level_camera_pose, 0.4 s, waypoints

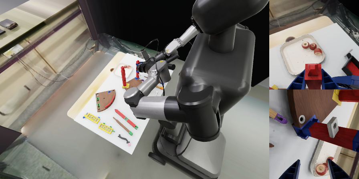R 60 838 697, -75 64 -13, -63 -76 -13, 40. L 26 705 648, -49 52 70, 81 -1 58, 20. Camera 910, 0 86 51, 100 0 0
R515709424425564487437424487040 L507676412451552570581499558020

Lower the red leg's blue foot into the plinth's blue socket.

L506679412451553569581500558000
